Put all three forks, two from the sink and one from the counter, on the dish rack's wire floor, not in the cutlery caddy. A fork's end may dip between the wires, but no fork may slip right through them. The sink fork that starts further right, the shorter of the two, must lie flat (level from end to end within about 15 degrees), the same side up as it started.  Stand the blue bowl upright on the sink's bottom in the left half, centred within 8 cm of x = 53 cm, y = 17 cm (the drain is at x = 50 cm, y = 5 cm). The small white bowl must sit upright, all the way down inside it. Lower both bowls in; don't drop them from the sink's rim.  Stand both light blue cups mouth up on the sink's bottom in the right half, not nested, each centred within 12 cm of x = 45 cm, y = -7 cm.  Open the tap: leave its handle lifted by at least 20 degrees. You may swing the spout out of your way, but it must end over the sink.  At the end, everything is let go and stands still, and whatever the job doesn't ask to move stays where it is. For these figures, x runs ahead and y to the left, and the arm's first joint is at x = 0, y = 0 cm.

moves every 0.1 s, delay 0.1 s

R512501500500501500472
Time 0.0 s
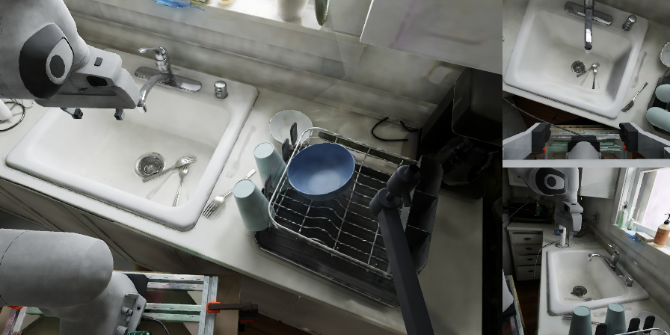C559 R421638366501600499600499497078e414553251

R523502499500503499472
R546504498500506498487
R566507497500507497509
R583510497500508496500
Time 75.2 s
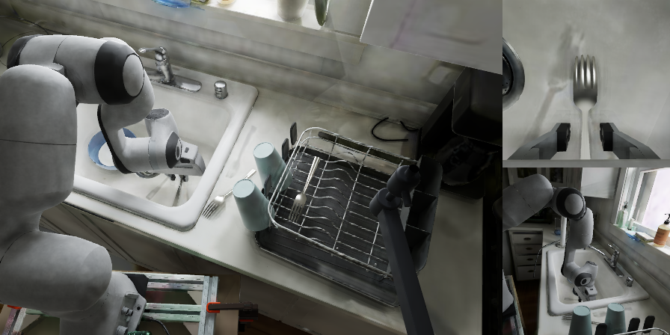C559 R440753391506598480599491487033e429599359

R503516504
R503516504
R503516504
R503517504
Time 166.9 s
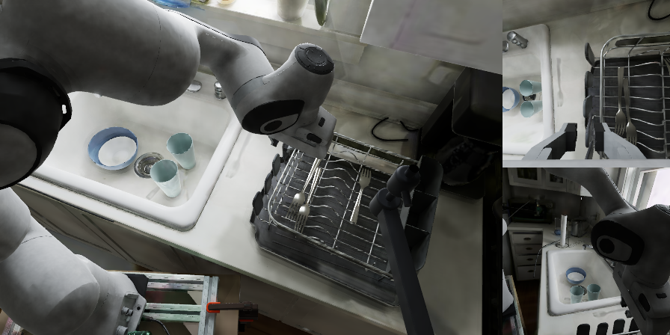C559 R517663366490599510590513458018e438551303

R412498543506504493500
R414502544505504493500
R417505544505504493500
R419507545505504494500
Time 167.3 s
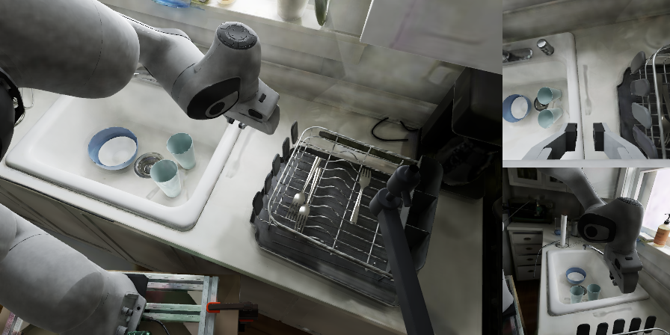C559 R491662382497599515590510457018e429548299

R420508546505504494500
R421508547505505494500
R423509548505505494500
R424511550506505494500
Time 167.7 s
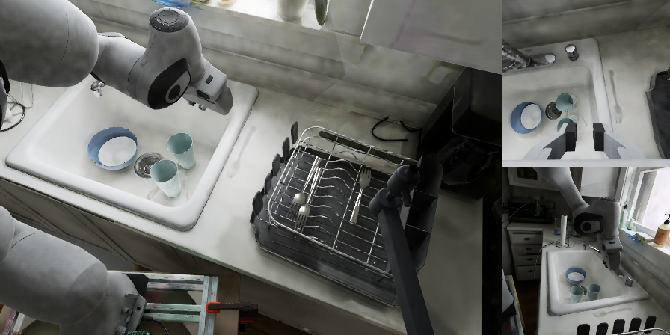C559 R462663400504598520589505454018e424548302

R425514553505504495500
R425517556505504495500
R426517561505504496500
R430516562505504496500
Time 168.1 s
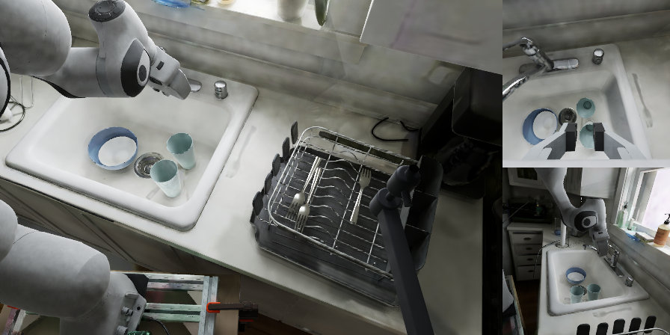C559 R437664414512596524588501452018e420550308

R433516562505504497500
R443515555504504497500
R453515548503504497500
R468513538502504498500
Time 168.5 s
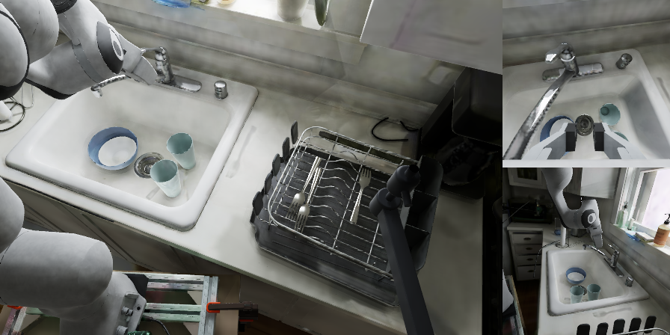C559 R417667428515595529587501450018e417554318

R478511530501503498500
R490509521
R497507514
R501506510
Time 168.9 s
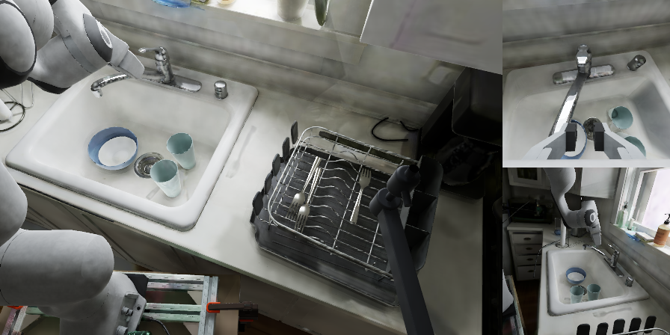C559 R411668434517594529586500449018e415556324

R502506507
R501506506
R500506506
R499505504
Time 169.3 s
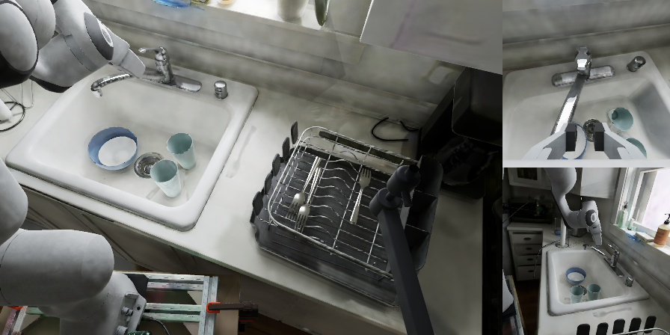C559 R412668435518594529586500448018e415557325

R499503503
hold
hold
R500498499
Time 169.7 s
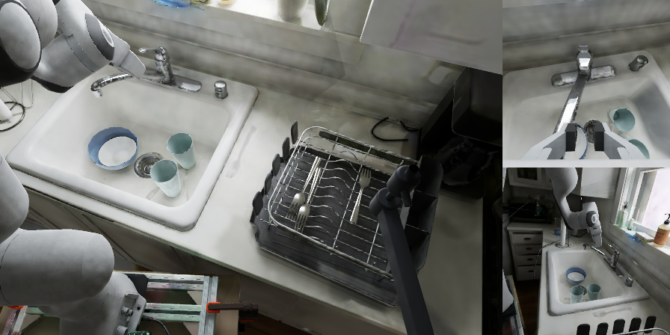C559 R411670436518594529585500448018e415558327

R500498499
R500498498
R500498498
R500498498
R500498498
R500498498
R500498498
R500498498
R500498498
R500498498
R500498498
R500499498
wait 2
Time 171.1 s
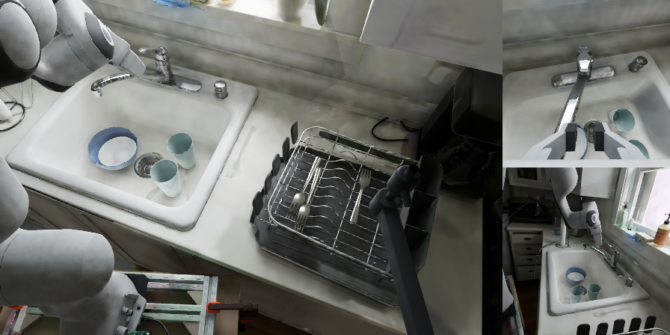C559 R411669436518594529585500448018e415558326

R500501498
R500501498
R500501498500500500482
R500501498500500500482
R500501498500500500495
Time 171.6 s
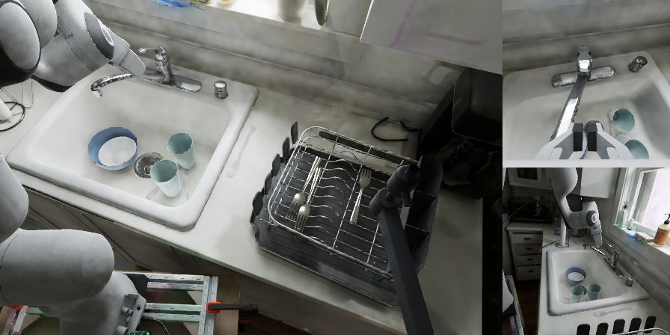C559 R411669436518594529585500448002e415558326

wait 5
R504500509
R509501517
R514502525
R518503534
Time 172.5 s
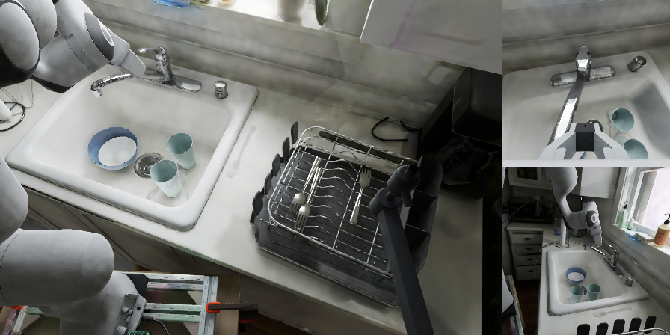C559 R412669436518594529585500448000e415558326

R520507539
R520510543
R517510540
R514508537
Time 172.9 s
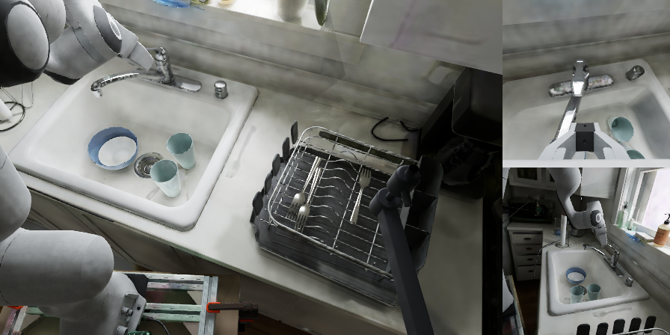C559 R418667444520593531585499447000e417560329

R511504533498499503500
R509501531498499503500
R507499529498499503500
R507498528498499503500
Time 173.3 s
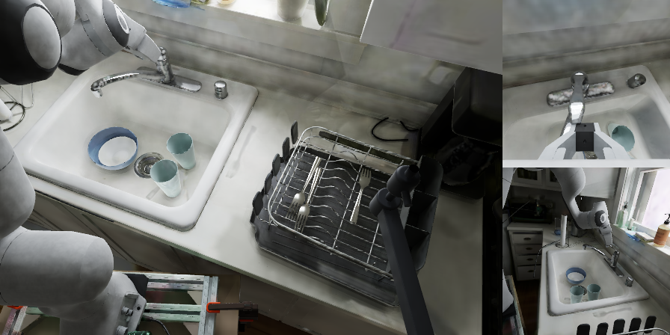C559 R421666449520593530585498447000e418562333

R508498528498499503500
R509499528499499503500
R508500527499499503500
R508502526499499503500
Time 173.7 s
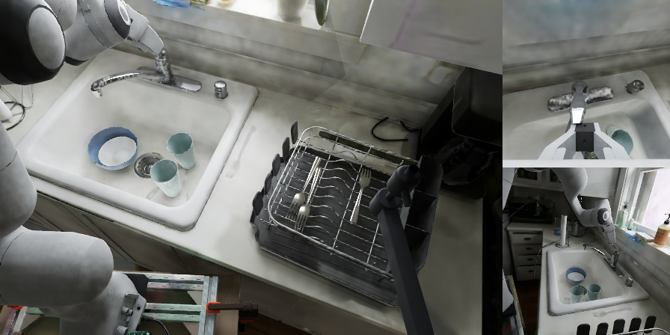C559 R424663453521593530585498447000e418563334

R506504524498499504500
R505505523498499504500
R504507520498499504500
R502507517498499504500
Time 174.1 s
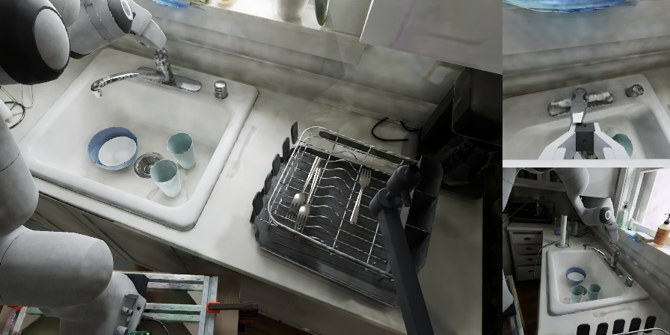C559 R425661456521593530585498447000e419564335

R499508512498499504500
R496508507498499504500
R490508495498499503500
R484508484498499503500
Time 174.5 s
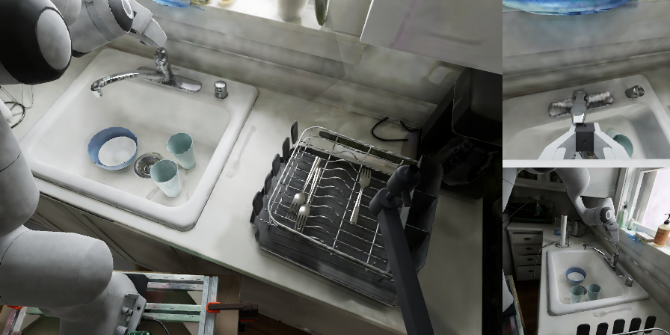C559 R425661456521593530585498448000e419564335

R482508479499500503500
R482505476499500503500
R488502482
R494500488
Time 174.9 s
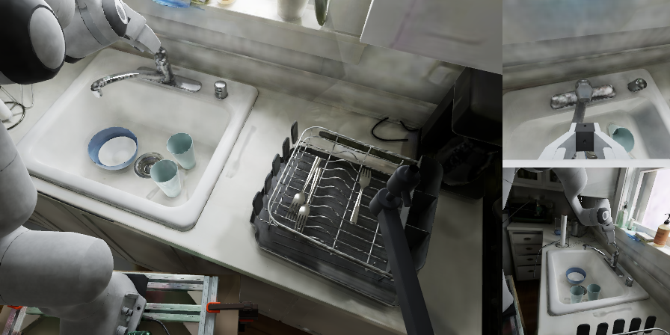C559 R420663451519594528585498448000e418562333

R498500495
hold
R500502500
R500503500
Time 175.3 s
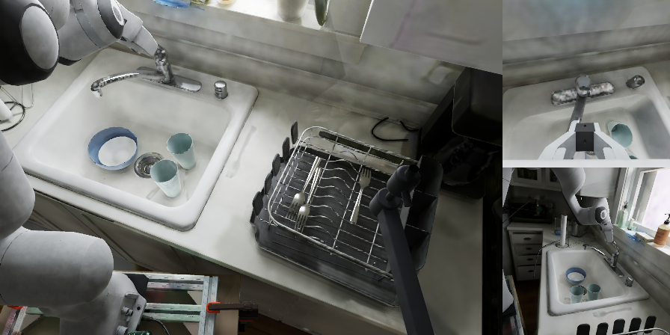C559 R419662449519594528585498448000e417561331

R500503500
R500502501
hold
hold
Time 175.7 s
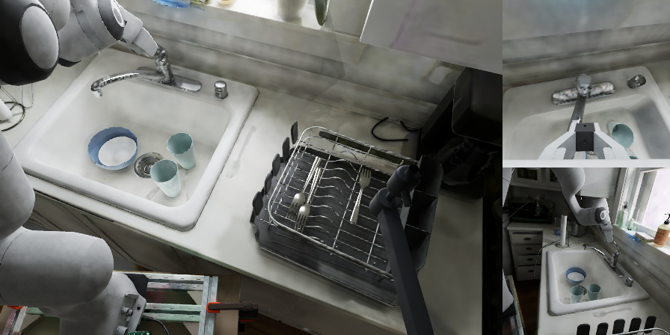C559 R419663449519594529586499448000e417561331

hold
hold
hold
hold
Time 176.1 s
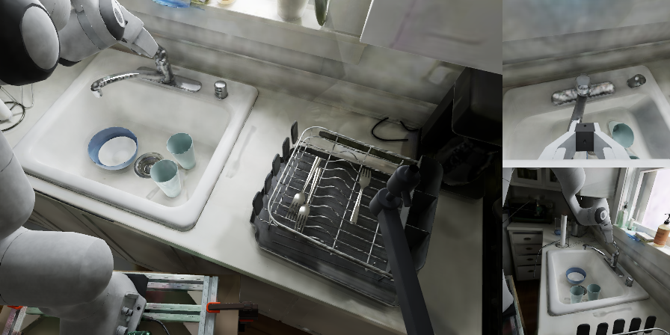C559 R420663449518594529585500447000e418561331

R496494494500499500540
R492487488500499500540
R485476476500499500540
R479465465500499500540
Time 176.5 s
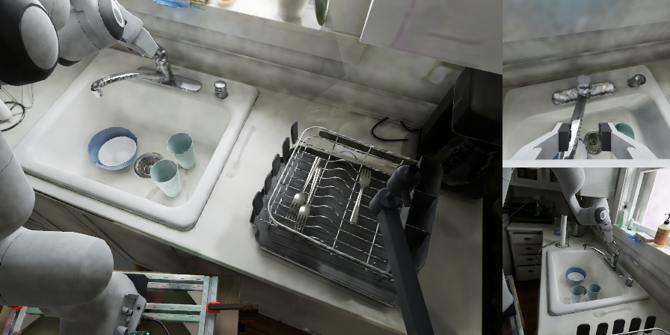C559 R418662448518594529585500448047e417560329

R478461459499500500531
R479462457499501499517
R484469462
R488478469
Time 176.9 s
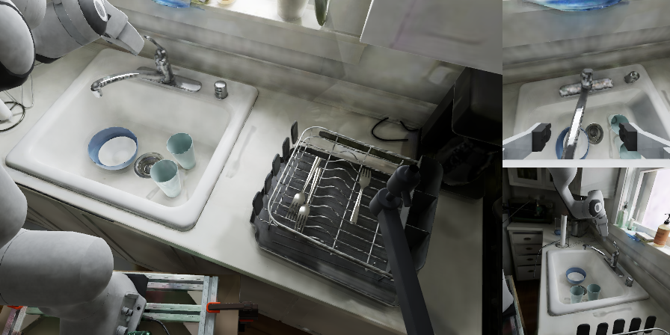C559 R413652441517594530586501449077e416555321

R493488478
R496495486
R498498491
R498499494
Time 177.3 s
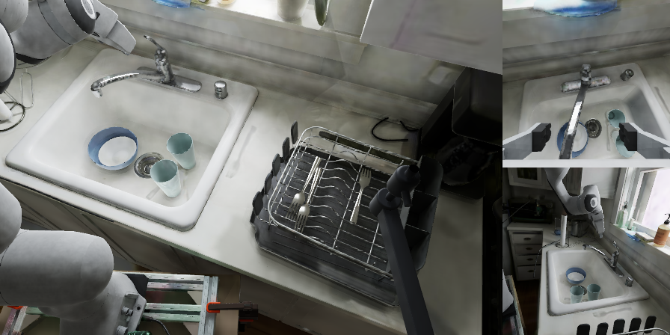C559 R411648436517594530586501449077e415552315

R498498494
R498498495
R498497495
R498497496
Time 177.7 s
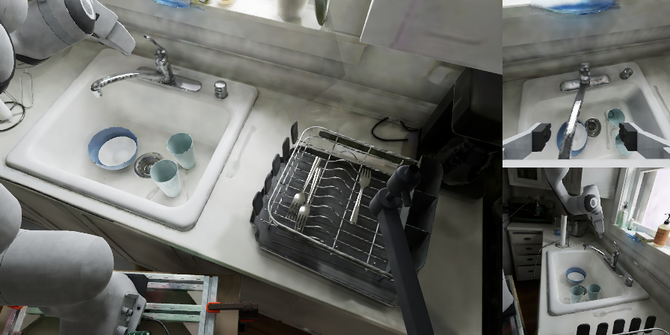C559 R411649435518594530585500448077e415552315

R499497497
R500499498
hold
hold
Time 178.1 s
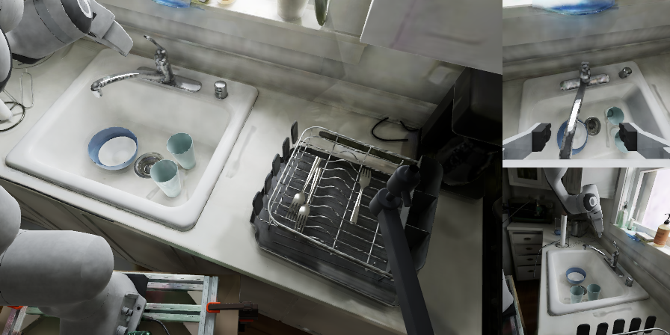C559 R410648434518594529585500448077e415552314

hold
R502500501
R501500502
hold
hold
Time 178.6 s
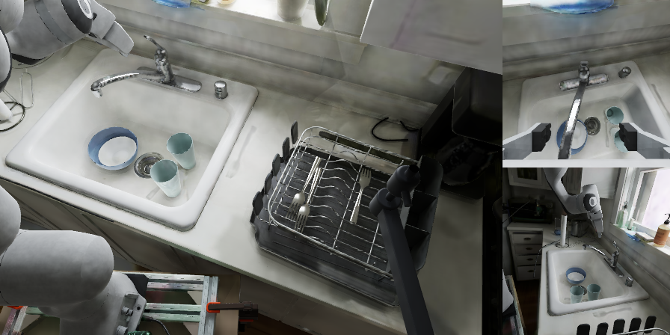C559 R410648434518594529585500447077e415552313

hold
hold
hold
hold
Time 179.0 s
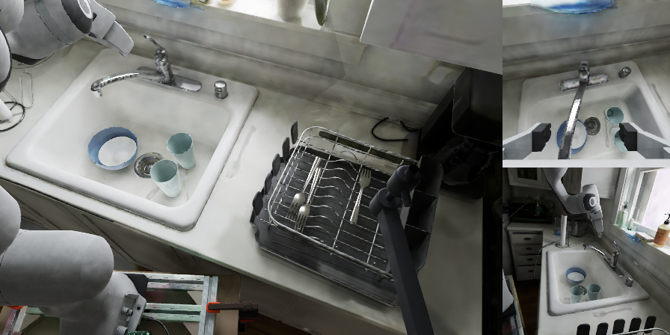C559 R410648434518594529585500447077e415552313

hold
hold
hold
hold
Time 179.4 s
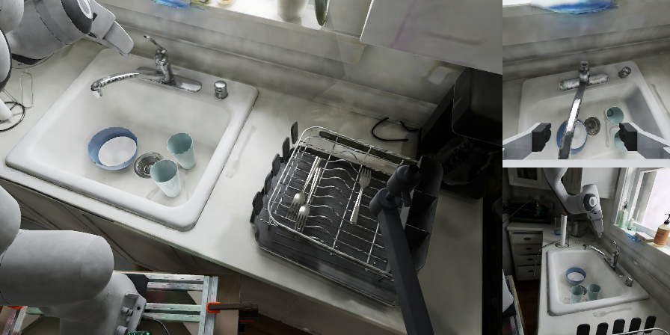C559 R410648434518594529585500447077e415552313

hold
hold
hold
hold
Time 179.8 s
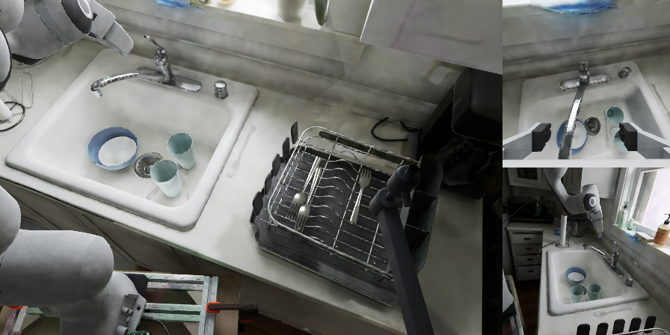C559 R410648434518594529585500447077e415552313

done
